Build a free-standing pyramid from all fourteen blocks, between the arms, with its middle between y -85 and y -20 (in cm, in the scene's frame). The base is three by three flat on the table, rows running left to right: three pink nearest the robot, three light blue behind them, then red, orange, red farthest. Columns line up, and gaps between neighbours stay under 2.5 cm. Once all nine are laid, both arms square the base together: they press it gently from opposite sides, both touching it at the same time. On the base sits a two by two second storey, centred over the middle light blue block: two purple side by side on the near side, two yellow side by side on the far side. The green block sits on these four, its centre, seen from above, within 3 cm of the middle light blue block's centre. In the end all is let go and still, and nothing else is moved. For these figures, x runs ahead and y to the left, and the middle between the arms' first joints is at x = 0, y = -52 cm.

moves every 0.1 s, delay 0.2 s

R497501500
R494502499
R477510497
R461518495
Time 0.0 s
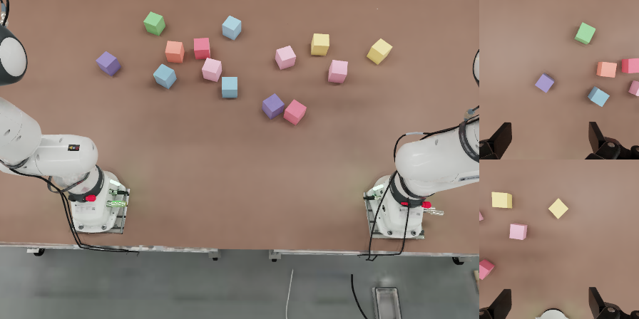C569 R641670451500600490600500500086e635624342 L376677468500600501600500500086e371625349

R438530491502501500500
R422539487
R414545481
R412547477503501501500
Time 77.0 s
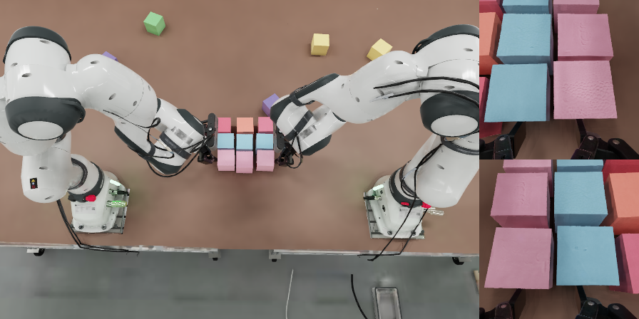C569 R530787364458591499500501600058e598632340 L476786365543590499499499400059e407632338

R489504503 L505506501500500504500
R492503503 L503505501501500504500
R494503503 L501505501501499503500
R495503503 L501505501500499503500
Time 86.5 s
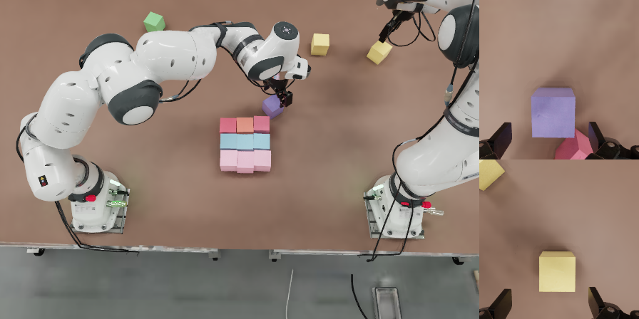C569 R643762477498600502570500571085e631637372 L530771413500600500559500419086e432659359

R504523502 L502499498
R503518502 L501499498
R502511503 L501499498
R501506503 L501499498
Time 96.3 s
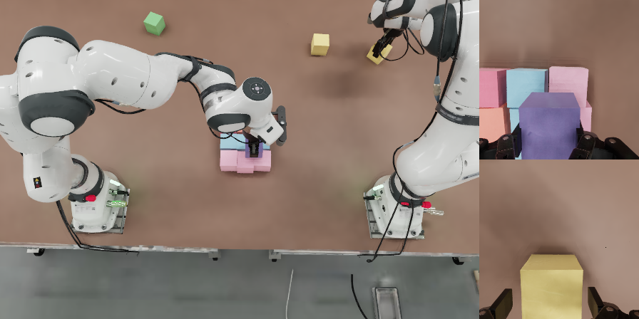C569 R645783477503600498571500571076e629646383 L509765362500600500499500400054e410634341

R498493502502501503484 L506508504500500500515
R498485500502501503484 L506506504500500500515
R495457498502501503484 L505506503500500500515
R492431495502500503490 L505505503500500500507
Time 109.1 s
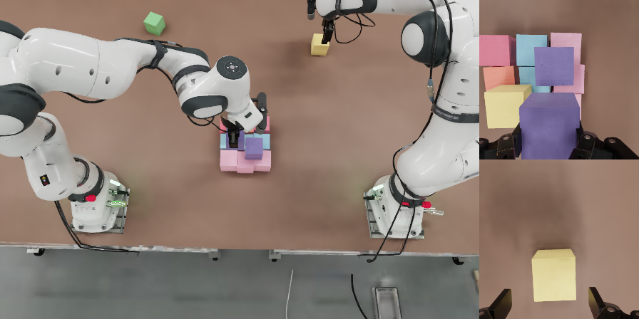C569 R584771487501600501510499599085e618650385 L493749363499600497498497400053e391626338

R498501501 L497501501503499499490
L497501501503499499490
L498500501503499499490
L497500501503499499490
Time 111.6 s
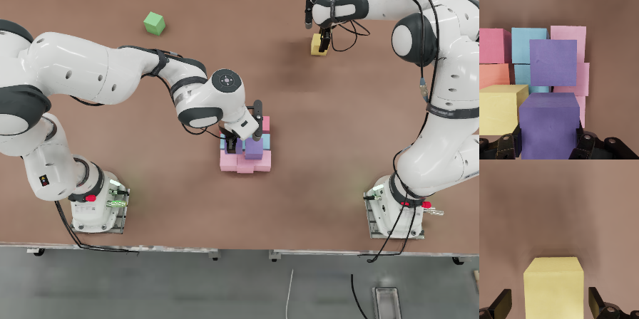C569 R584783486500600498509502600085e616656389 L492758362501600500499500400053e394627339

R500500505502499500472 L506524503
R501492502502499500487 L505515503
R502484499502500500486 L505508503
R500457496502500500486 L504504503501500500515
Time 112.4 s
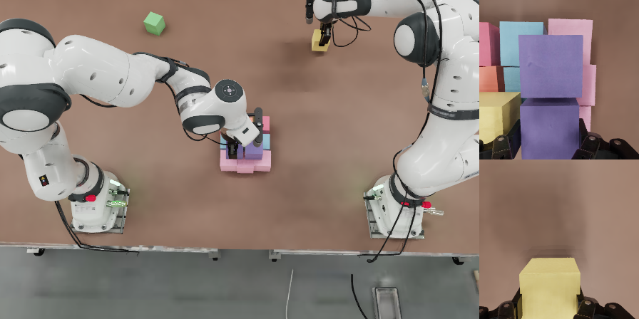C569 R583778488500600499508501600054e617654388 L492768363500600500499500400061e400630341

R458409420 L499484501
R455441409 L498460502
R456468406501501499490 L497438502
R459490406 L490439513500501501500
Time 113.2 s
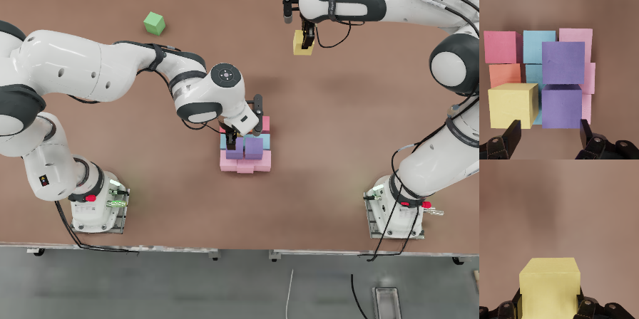C569 R554739449500600497502503600054e617630356 L491751367501600502498502400069e391626338

R459497415504502500490 L435502599496508501500
R460496416504502500490 L433500600497509500500
R460497417504502501490 L434498598497509500500
R460497418503502501490 L437498596497509499500
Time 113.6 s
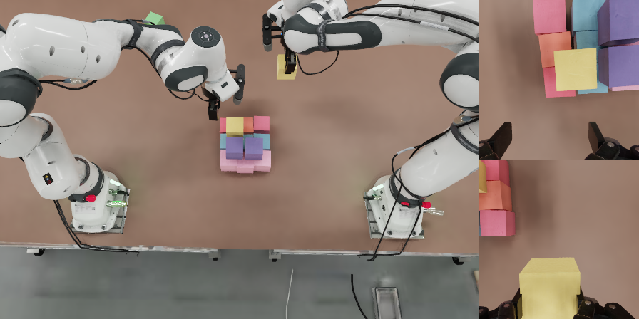C569 R538740424501600497501503600054e616627347 L476750396499600502491502400086e386625341

R460498420503502501490 L441497598497510499500
R462498426503502501490 L444501602497510499500
R464498432504502501490 L446505605496510500500
R474501450504503501490 L448513607496509500500
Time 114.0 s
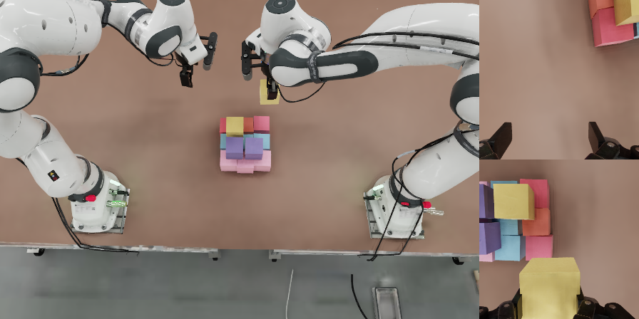C569 R522739399501600497499503600054e615626340 L454749427500600503482503402086e383626347

R483504466504503501490 L449518609496509500500
R493512486504503501490 L449522611496510500500
R499520498504503501490 L448523612496510500500e518546582
R502527504503503501490 L448524614496510500500e511555586
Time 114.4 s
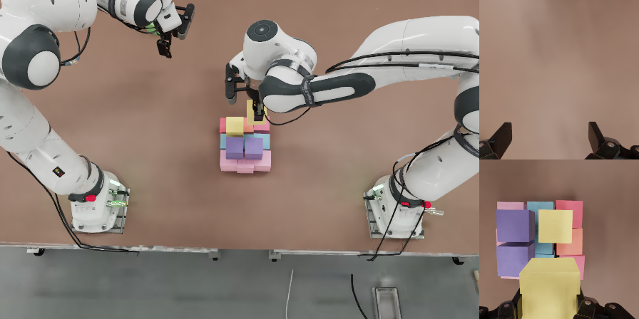C569 R513739382501600497498503600054e613626337 L435749458500600504474503403086e387630359

R502531505503503500490 L449524614495510499500
R502527505504503500490 L453524609495510498500
R502522506504502500490 L458525603495509497500
R501513506504502500490 L474526580496508496500
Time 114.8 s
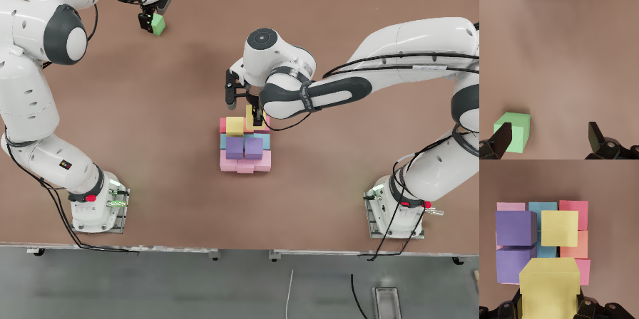C569 R512744381500600496499504600054e612627338 L417753485497600504467503406086e390640376

R502507506505502500490 L486527560496506496500
R502503507505502500490 L500530536497504495500
R502502507505502500490 L507531519497503495500
R502502506505502500490 L510531509497503495500
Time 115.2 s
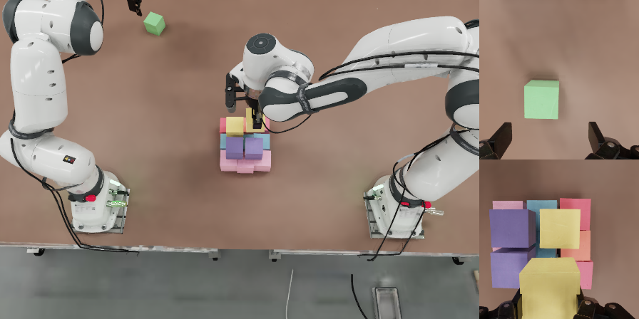C569 R512749381500600496499504600054e610628340 L403759512496600502461500408086e389658395

R502502506505502500490 L509531504497503495500
R502502506505502500490 L507523504498502495500
R502502506505502500490 L506517505498502495500
R502502506505502500490 L505512505499501495500
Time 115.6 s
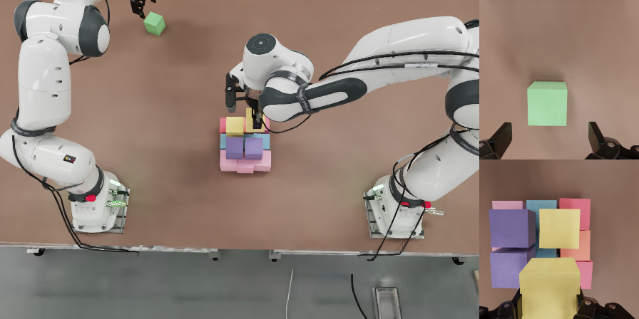C569 R512749381500600496499504600054e610628340 L404766514496600501460499409086e389664400

R502502504504502501490 L505509505499501495500
R502502502 L505508504499501495500
R502501500 L505508504498501495500
L505508503498501495500
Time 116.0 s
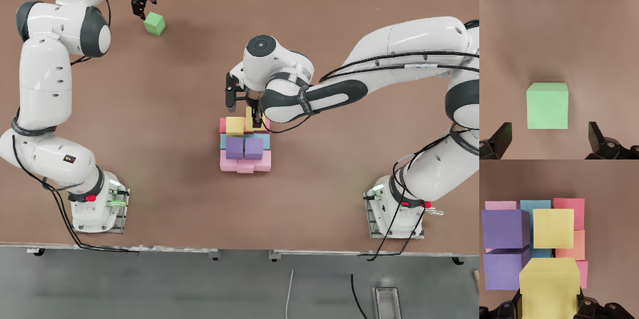C569 R512749382500600499500501600054e610628340 L404767515495600501459499409086e389665400

R502499500 L505509503498501495500
R502498500 L505509503498501495500
R502498499 L505509503498501495500
R502498499 L505509503498501495500
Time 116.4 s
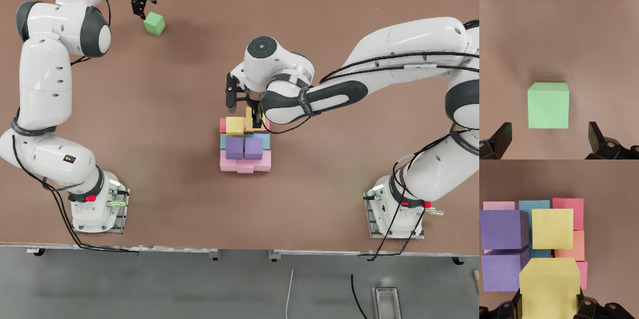C569 R512750382500600500501500600054e610628340 L404767515495600501459499409086e389665400

R501498499 L505510502498501495500
R501498499 L504510502498501495500
R501497499 L503509502498501496500
R502498499 L503507502498501496500
R502498499 L503506502499502496500
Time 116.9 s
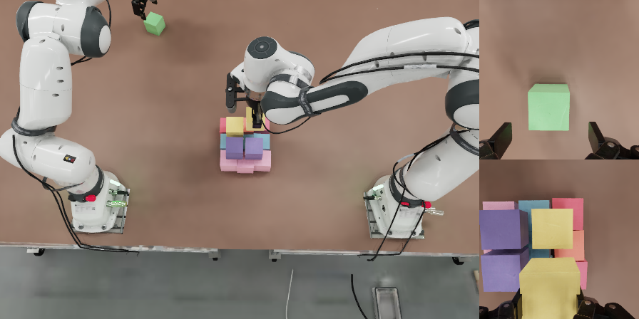C569 R512750382500600500501500600054e610628340 L404768515497600501460499409086e389666400

R502498499 L503505502499502496500
R501497499 L503505502499501496500
R501497500 L503505502499501496500
R501497500 L503505502499501497500
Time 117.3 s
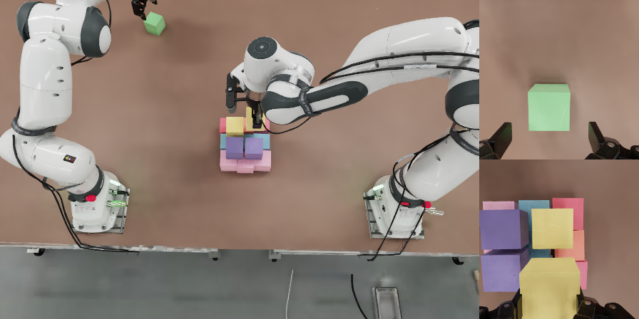C569 R513750382500600500501500600054e610627340 L404768515497600501459500409086e389666401

R501497500 L503505502499501497500
R501497500 L504505501499501497500
R501497500 L503506501499501497500
R501497500 L503506501499501497500
R502498500 L503506501499501497500
R502499500 L503506501499501497500
R502500500 L503506501499501497500
R502500500 L502505502499501497500
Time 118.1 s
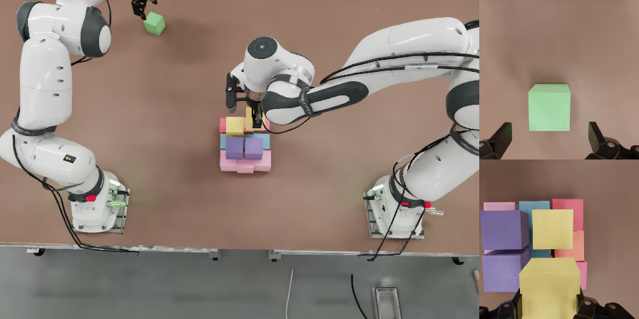C569 R512749382499600500501500600054e610627340 L404768515497600501459500409086e389666401

L501504502
L500502502
hold
hold
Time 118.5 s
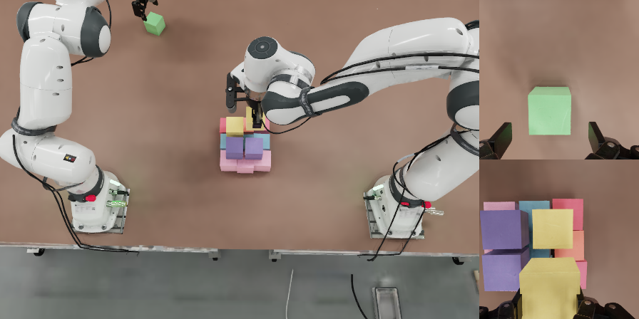C569 R512749382499600500501500600054e611627340 L405770515499600500459500409086e389667401

L502499501
hold
hold
hold
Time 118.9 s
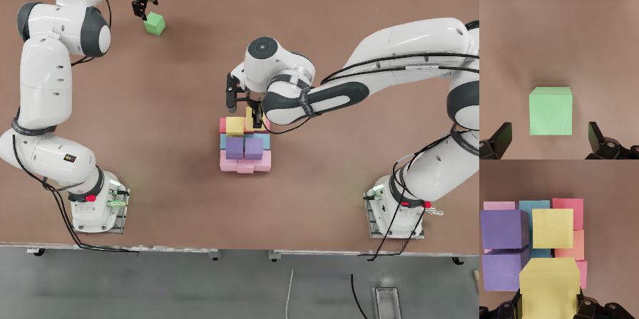C569 R513749382500600500501500600054e611627340 L405769516500600500458500409086e389667401

hold
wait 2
L499502499
L500505499
L500505499
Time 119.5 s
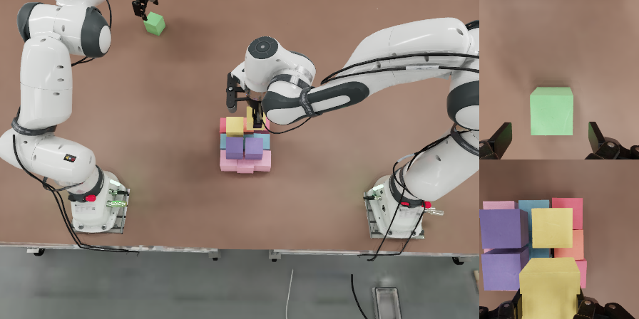C569 R513749382500600500501500600054e611627340 L405770516500600500458500409086e389667402

L500504499
hold
hold
hold
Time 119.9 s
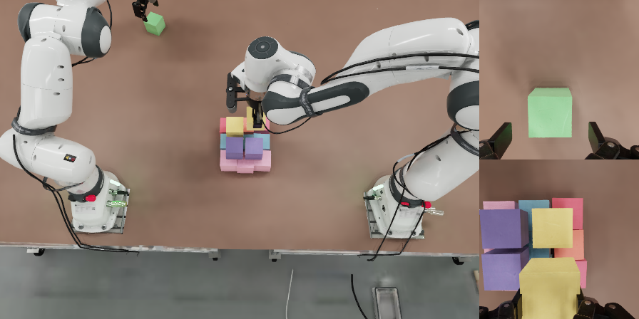C569 R513749382500600500501500600054e611627340 L405771515500600499458499409086e389668402

hold
R499505499 L500504503
R499509499500501500490 L500510506
R498520499 L500520506
R496529499 L500528506
R493538500 L500532505
R490545500 L501531505
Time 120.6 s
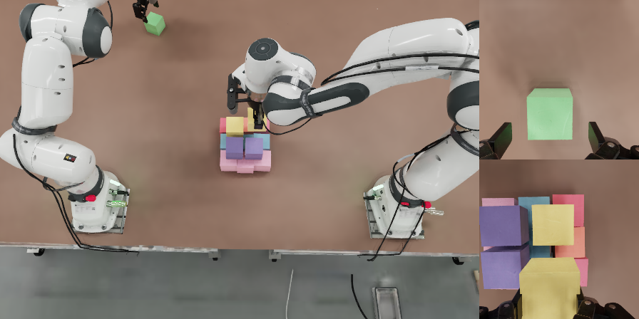C569 R514751382501600501502499600054e610627340 L405773515500600499458499409086e389670403

R489545500 L501524504
R488542500 L501516504
R488535500 L501507504501500500460
R489528501 L501502504501500500460
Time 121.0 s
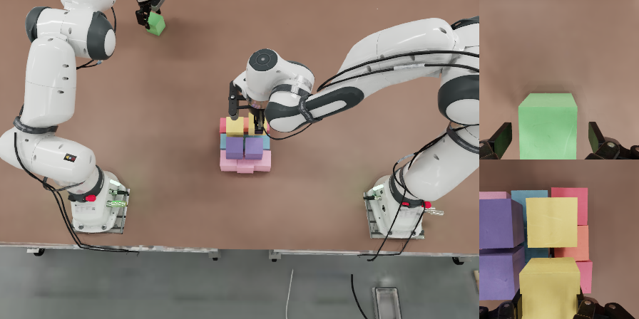C569 R515760382501600501502499600054e608629344 L405782516500600499458499409086e389674405

R490520502 L501499504501500500460
R490514502 L500499503501500500470
R490510502500500501515 L500492499501500500486
R490508501500500501515 L499484496500500500485
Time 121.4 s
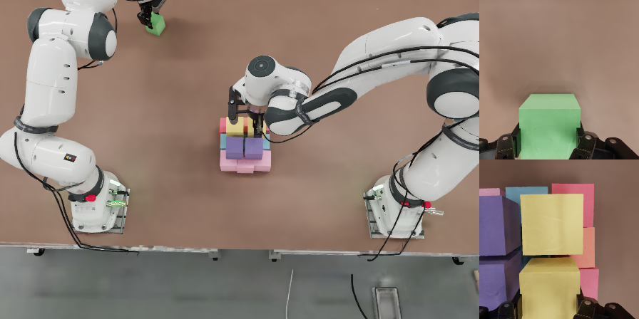C569 R514766382501600500502500600054e605631347 L405783516500600499458499409055e389675405

R490507501500500501515 L501457493500500500486
R490507501500500501506 L503430489
R493498500 L514407473500499500490
R495489499 L524394457499497501490
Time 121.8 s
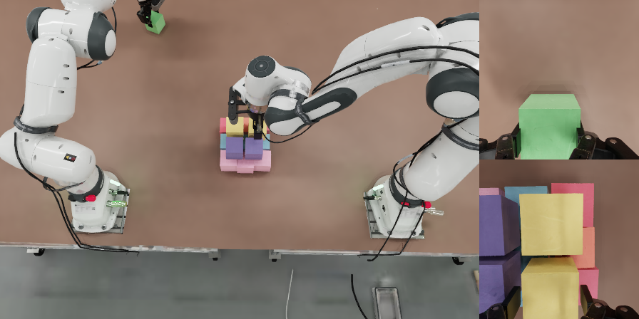C569 R514766382501600500502500600068e605631347 L405780517500600500458500409055e389673404

R495466499 L537397434499495502490
R497444499 L544405416498493503490
R507445499 L546435404498492504490
R517455500 L543462399499491505490
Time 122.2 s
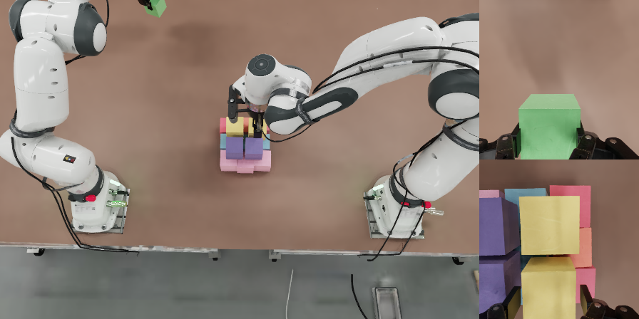C569 R514763382501600501502499600068e606630345 L415750511504600501460502409055e389658395

R543476504498498501517 L539486398499491505490
R565493507497498501517 L536500401500491505490
R586502510497498501517 L536505404501492505490
R598502512 L537504405502492505490
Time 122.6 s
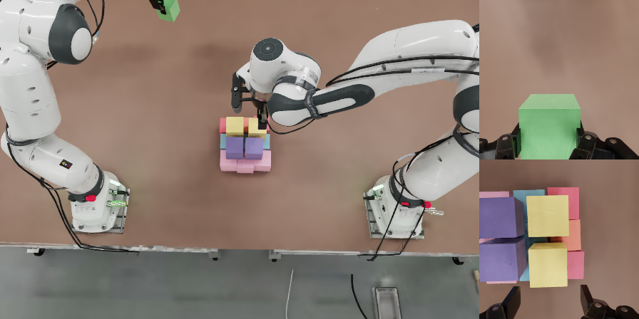C569 R520749383501600502503498600075e614626336 L433736486504600498466499406055e391641377

R601499512500498503500 L539501406503492505490
R601497511501498504500 L539498407503492504490
R588496508501498505500 L538497409504492504490
R576496506501498505500 L537497412504492503490
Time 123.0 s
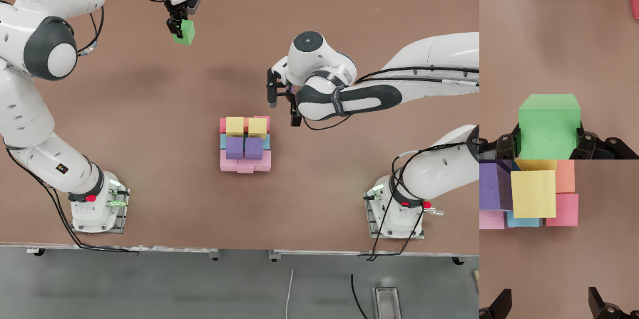C569 R548751387504600499502501600085e626623325 L449737460503600496474497404055e391633363

R549496503501498505500 L537498414505492503490
R528497501501498505500 L537499415505492503490
R509497499500498505500 L538499416505492503490
R498498500500498505500 L538499418505493503490
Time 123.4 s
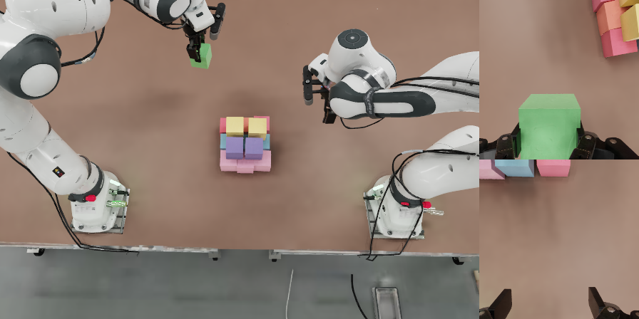C569 R572751389504600500503500600085e638624312 L466737434502600495481496402055e389628353

R494498501499498505500 L538499420505493503490
R492498502499498505500 L538499422506492502490
R492498502499498505500 L539499424506492502490
R492498501499498504500 L540499424506492502490
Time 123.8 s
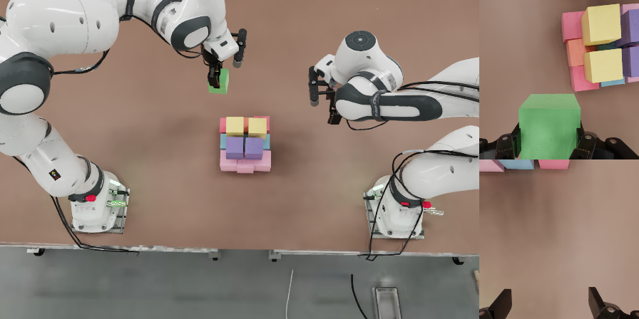C569 R575751389504600501503499600085e640625309 L482737408501600495488495401055e390627346

R492498501499498504500 L537498430506493502490
R492498501499498504500 L536499437506493501490
R492498501499498504500 L527502457506494501490
R492498501499498504500 L520506474505496501490
